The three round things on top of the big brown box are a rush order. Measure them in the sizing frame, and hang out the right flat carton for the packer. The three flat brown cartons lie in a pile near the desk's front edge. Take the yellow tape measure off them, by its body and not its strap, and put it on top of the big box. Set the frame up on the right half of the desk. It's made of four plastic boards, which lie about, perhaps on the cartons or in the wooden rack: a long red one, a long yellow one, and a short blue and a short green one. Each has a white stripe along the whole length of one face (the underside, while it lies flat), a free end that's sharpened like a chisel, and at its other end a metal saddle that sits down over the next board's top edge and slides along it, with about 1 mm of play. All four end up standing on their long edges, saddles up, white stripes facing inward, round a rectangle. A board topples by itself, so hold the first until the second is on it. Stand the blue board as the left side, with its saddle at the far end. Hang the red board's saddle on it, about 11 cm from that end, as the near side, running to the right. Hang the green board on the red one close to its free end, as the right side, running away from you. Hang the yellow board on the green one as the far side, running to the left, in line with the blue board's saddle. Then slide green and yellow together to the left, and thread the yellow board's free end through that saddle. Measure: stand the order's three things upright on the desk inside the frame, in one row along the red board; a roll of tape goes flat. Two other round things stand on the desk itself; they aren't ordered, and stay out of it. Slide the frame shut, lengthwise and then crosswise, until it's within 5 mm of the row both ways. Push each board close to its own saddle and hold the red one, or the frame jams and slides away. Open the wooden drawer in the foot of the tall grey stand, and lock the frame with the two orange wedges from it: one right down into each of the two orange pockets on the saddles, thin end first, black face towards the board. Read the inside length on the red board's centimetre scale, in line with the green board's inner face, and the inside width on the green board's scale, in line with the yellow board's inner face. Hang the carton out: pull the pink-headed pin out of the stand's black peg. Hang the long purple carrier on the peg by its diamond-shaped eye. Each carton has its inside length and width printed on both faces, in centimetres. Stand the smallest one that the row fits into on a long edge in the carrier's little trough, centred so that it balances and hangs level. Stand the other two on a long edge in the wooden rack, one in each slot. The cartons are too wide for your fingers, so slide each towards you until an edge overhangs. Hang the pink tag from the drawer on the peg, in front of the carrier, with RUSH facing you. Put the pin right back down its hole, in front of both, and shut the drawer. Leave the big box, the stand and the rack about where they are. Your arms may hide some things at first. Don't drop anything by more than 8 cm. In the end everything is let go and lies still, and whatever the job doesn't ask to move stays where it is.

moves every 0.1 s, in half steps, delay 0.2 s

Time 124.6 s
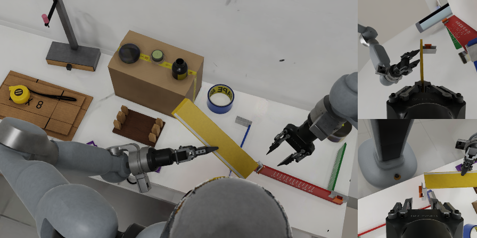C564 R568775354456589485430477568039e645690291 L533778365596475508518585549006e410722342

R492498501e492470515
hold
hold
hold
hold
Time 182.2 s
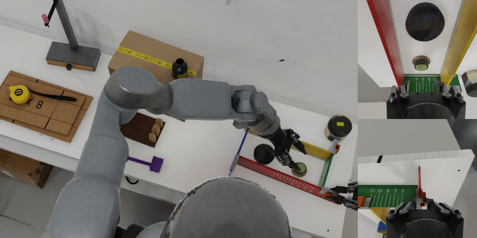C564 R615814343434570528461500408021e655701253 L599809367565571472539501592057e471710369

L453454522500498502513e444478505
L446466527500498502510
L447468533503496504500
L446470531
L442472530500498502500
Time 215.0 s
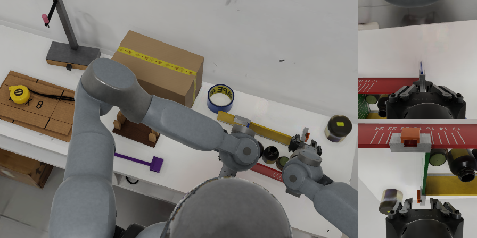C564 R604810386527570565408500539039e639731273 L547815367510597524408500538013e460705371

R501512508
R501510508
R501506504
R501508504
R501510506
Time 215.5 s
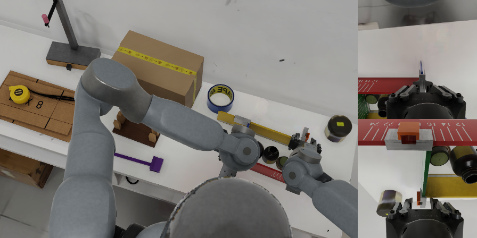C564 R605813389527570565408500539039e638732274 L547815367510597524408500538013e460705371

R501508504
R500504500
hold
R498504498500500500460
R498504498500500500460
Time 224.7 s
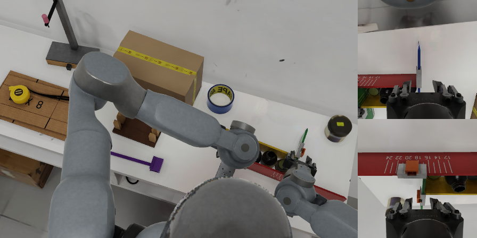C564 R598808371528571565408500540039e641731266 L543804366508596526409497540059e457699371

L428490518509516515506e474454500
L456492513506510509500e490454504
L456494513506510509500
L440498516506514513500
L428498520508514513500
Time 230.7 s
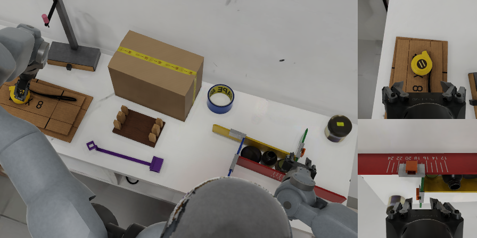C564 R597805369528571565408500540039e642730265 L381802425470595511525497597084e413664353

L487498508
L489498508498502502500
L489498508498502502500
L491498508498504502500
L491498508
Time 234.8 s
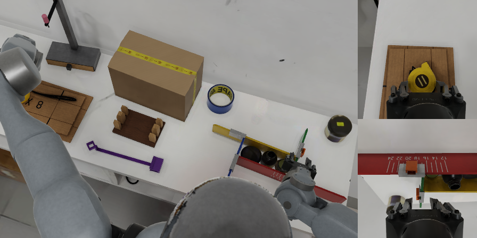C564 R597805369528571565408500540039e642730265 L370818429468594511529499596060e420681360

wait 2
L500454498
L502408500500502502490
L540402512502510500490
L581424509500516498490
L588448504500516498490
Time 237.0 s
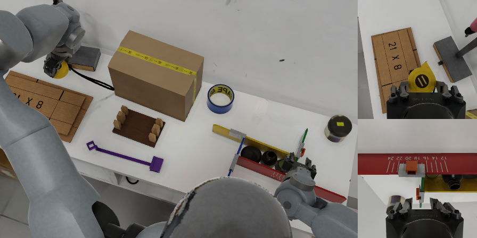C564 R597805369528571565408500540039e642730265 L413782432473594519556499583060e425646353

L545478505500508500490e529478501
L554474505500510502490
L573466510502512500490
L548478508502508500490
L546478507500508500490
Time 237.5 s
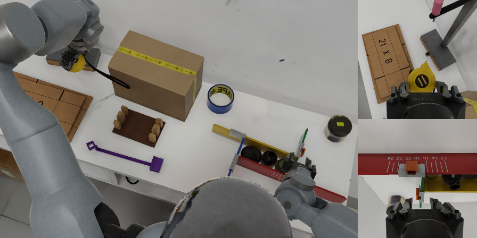C564 R597805369528571565408500540039e642730265 L427775434475594522563499578060e432640353

L556474505500510500490
L577466510502514498490
L548478506502508500490e532482499
L547482504500508500490e537482502
L556478507500510500490
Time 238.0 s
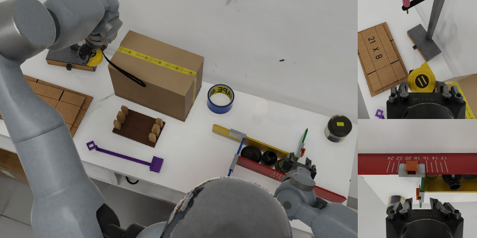C564 R597805369528571565408500540039e642730265 L440770435477594524569498573060e436636352

L572472508500512500490
L548480506500508500490
L550482506502508500490
L560482506502510500490
L578476507500512500490e551484500
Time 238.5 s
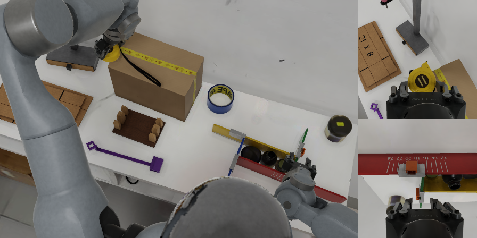C564 R597805369528571565408500540039e642730265 L453765436479594526574498567060e445632353

L550484506500508500490e541488501
L546490509502508502490
L558492509500510502490
L579490509500514500490
L550492510502508500490
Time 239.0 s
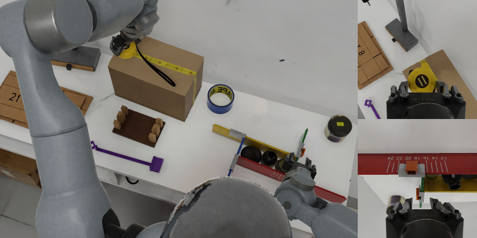C564 R597805369528571565408500540039e642730265 L467762437481594527580499560060e453630353

L544510509502506500490e542504507
L557524511500508502490e553514516
L565528512500512502490
L540516512500508502490
L520522509
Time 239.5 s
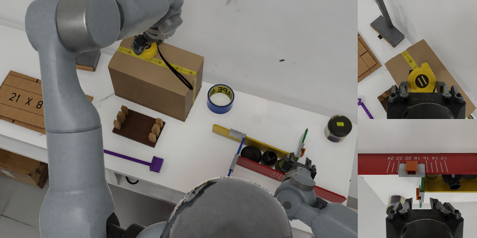C564 R597805369528571565408500540039e642730265 L481764438483594529584499554060e462631355

L513530506
L513536504
L511522504
L507514505
L505514505
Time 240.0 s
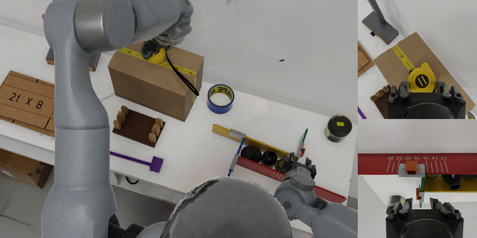C564 R597805369528571565408500540039e642730265 L486772439483594529586500551060e467637359

L505516505
L505512505
L505510505
L505510505
L505510503
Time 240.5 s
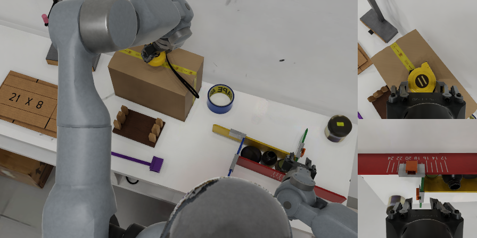C564 R597805369528571565408500540039e642730265 L487776439483594529586500551060e468639360

L505506505
L505502505
L505500505
L507498505
L505498503
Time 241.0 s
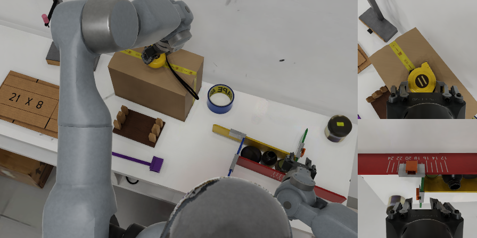C564 R597805369528571565408500540039e642730265 L486778439483594529586500551060e469640361

L505498503
hold
hold
L502498502502502500526
L502498502500502500526
L500498498500500500523
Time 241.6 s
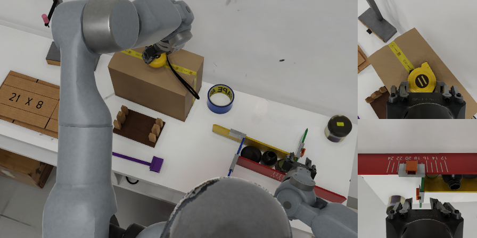C564 R597805369528571565408500540039e642730265 L487778440483594530586500551060e469640361

L500498500500500500508
hold
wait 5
L507470491
L511440482
L497434484502492489460
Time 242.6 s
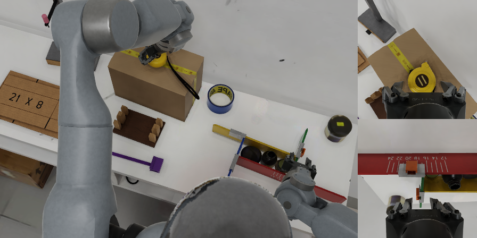C564 R597805369528571565408500540039e642730265 L487777439483594530586500550084e468639360

L480450487501484482460
L453474498502476475460
L448488506503474471478
L440496508501474471490
L445494509503474471500
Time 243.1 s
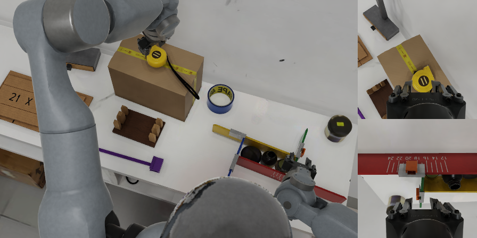C564 R597805369528571565408500540039e642730265 L484764438493595531579486560040e456632354

L450492516503474471500
L448492519503472471500
L452488528503472469500
L451488532503474469500e409538478
L452486538505474471500e416544481
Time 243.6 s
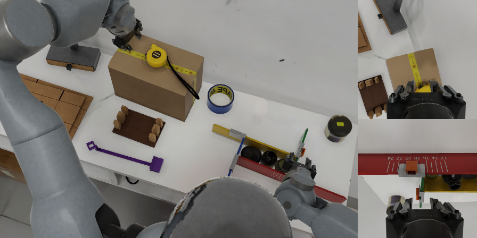C564 R597805369528571565408500540039e642730265 L470762442511593534556466576034e434635350

L454484542505472471500
L459482547505474471500
L455482550503474469500
L454484550503472469500
L451486549503472471500
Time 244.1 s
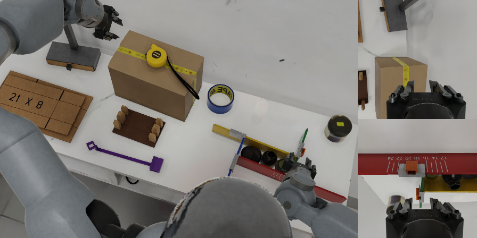C564 R597805369528571565408500540039e642730265 L459759452527587541525452584034e416644346

L470492529488446463500
L487498510470418452500
L504502497463412447500e467538487
L503506493461414448500e467544487
L503506495461412448500
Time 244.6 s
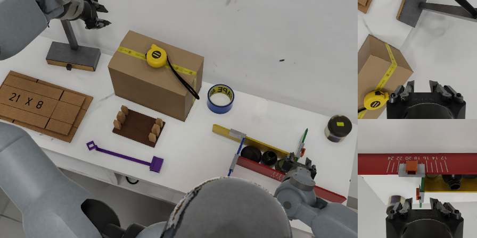C564 R597805369528571565408500540039e642730265 L452756460533581548463464586034e408653343

L504502499463412449500
L503504495463414449500
L503506493461414448500
L501504496461414450500
L498502498461410448500
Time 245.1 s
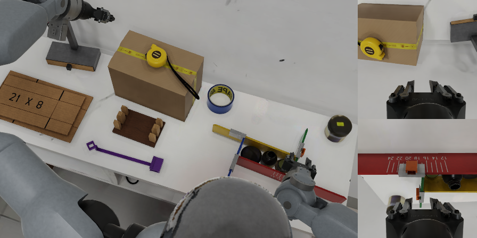C564 R597805369528571565408500540039e642730265 L453756459534581548407521530034e401662341

L497504496459406446500
L495508495456404444500
L497506494456402444500e491528497
L497504496459404446500e487534496
L499504496463410447500
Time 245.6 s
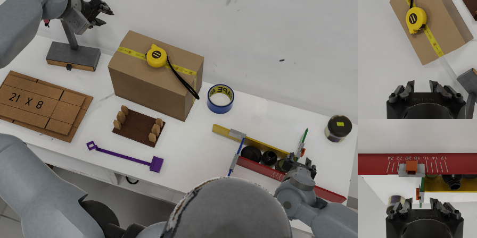C564 R597805369528571565408500540039e642730265 L453756459534581547438557446034e401665341

L500502500463412449500
L498504498461412450500
L498502498463412449500
L480528499478442467500e486536490
L465556498494472487500e484538488
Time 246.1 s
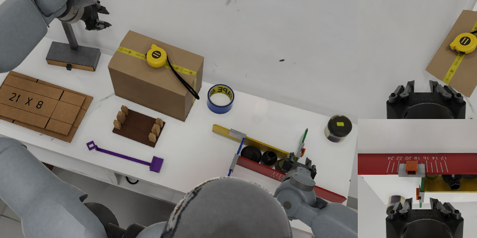C564 R597805369528571565408500540039e642730265 L454756459534582547530537412034e399671341

L455572495497480492500
L473546496499488496500
L473544498499488496500
L469554499499484492500
L457568495497480492500
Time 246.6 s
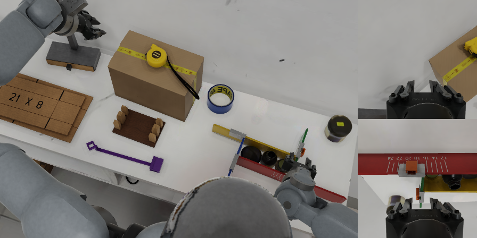C564 R597805369528571565408500540039e642730265 L447767459532580550556527421034e396677339

L465548496497486496500
L469546495499486496500
L465554498499482494500
L454568491497480492500
L465546496499486496500
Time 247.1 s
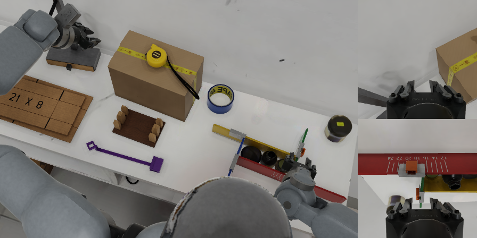C564 R597805369528571565408500540039e642730265 L439779459530579554568522430034e396681338

L465546494499484496500e497520496
L461550494499480492500
L447564488496476490500
L463538496499484496500
L465536494497484496500
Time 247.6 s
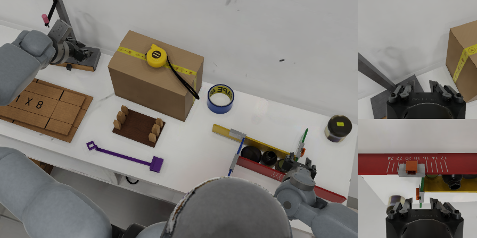C564 R597805369528571565408500540039e642730265 L430792458526578557580516442034e396685338

L462542492498476490500
L453548487499476492500
L451544486497478492500
L453536487498476490500
L456532489499478492500e494518491
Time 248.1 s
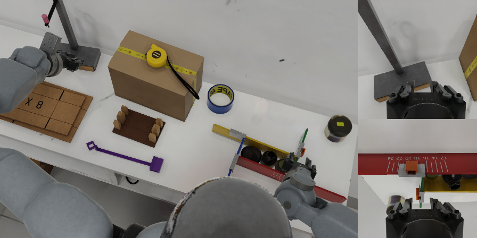C564 R597805369528571565408500540039e642730265 L421802456521577560589510456034e396687339

L474520490499488496500
L477514494500488498500
L479514495499488496500
L480518491499490496500
L481514493499490496500
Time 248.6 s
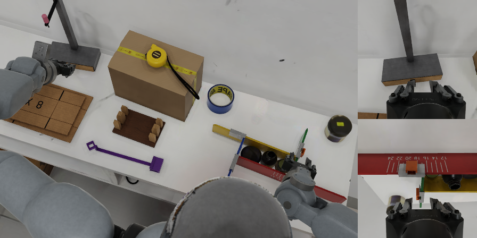C564 R597805369528571565408500540039e642730265 L413808454515576563596503472034e395690337

L485512494500492498500
L488508498500494498500
L489508498500494498500
L489508498500494498500
L489510496500494498500
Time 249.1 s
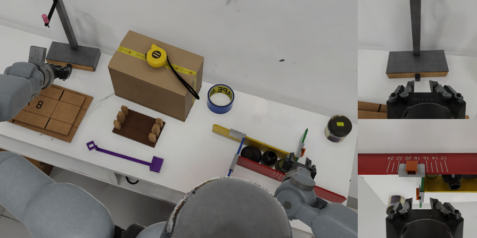C564 R597805369528571565408500540039e642730265 L409811453513576563598500479034e395691337

L491508497
L496504499
hold
hold
hold
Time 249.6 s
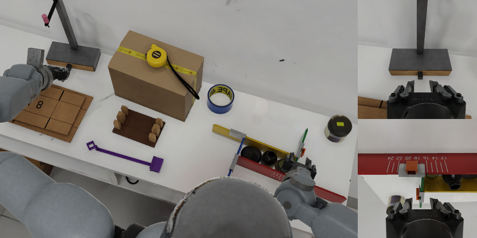C564 R597805369528571565408500540039e642730265 L407812452512576563598499482034e396692338

L500516512
L500528522498500500500
L500530522
L490518512
L489514508
L496514511
L502516512
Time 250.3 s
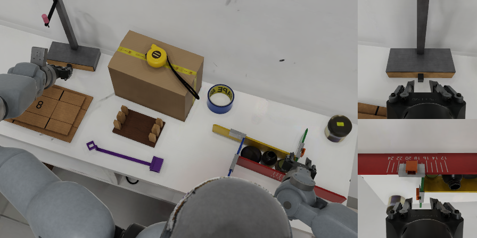C564 R597805369528571565408500540039e642730265 L407817456512577563598499482034e400696343

L499514508
L497510507
L497510509
L499506506
L499506504
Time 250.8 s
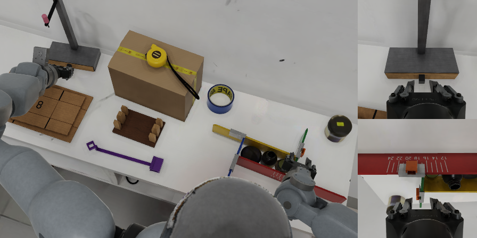C564 R597805369528571565408500540039e642730265 L408821459512577563598499482034e403699346

L499506506
L501506504
hold
L500500500500502500466
L500500500500502500466
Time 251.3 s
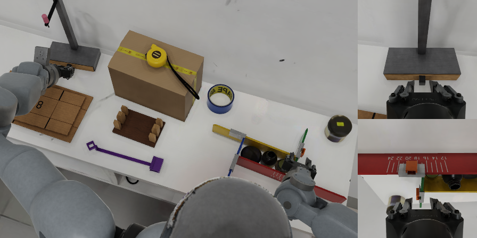C564 R597805369528571565408500540039e642730265 L408822460512577563598499482034e405700347

L500500500500500502477
L500500500500500502487
L500500498500500500487
L500500498500500500487
L500500500
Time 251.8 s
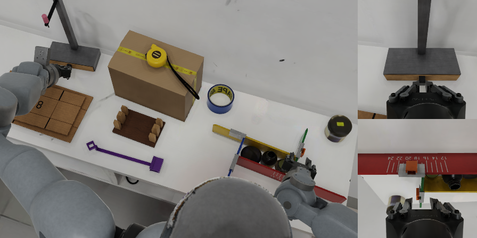C564 R597805369528571565408500540039e642730265 L408822460512577563598499482014e405700347

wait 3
L495502483
L493502467
L493502457
L493502455
L495502470
L496502474
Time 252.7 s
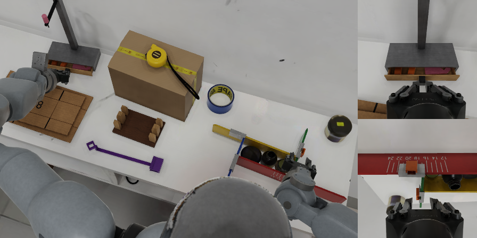C564 R597805369528571565408500540039e642730265 L407822455512577563598499482014e402698344

L493502473
L495502472
L497502482
L497502484
L497502484
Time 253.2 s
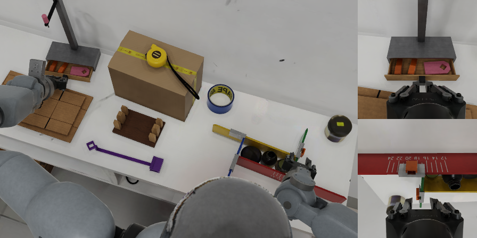C564 R597805369528571565408500540039e642730265 L406822449512577563598499482014e398696340

L497502482
L497502482
L497504484
L497504484
L498502486
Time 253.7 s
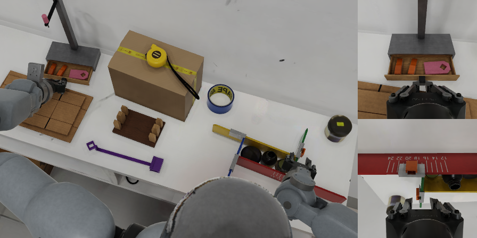C564 R597805369528571565408500540039e642730265 L405822446512577563598499482014e396695338

L498502490
L499504494
L499504496
L499502496
L497502496
L497502496
L499504496
L499504496
L497502496
L497502496
L499502496
L499504496
L499504496
L497502496
L497502496
L499502496
L499502496
L499504496
L499504496
L497502496
L497502496
L499502496
L499502496
L499504496
L499504496
L497502496498500500521
L497502496498500500521
L499502496500500500518
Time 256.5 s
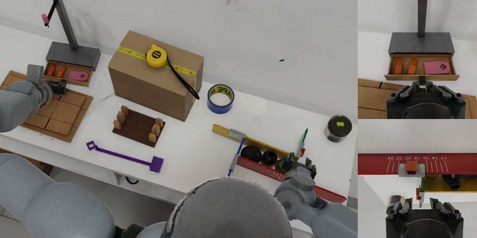C564 R597805369528571565408500540039e642730265 L405822444512577563598499482015e395694337

L500500500500500500506
hold
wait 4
L497478480
L494454462
L488442490496508501488
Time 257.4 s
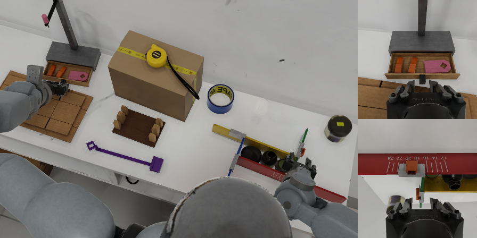C564 R597805369528571565408500540039e642730265 L405822443512577563598500482034e395694337

L499442531494516499488
L495464556496514499491
L483498543496510503500
L485514531497508505500
L483514521496506503500
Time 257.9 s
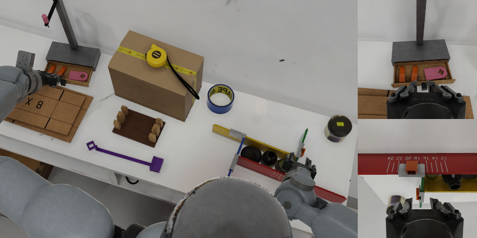C564 R597805369528571565408500540039e642730265 L403812446518580558596498473022e393690334

L486512516496504503500
L486510514498504502500
L492508511
L489508510498502502500
L493508509498504502500
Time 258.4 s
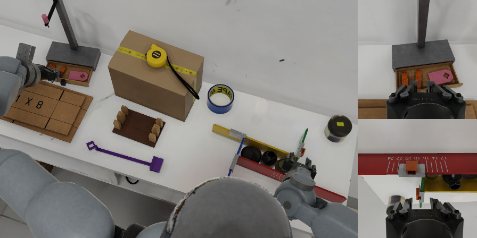C564 R597805369528571565408500540039e642730265 L402815451520581555595499468022e398694341

L496508511
L493506507498502502500
L494502503
L496502499e499510496
Le497508494
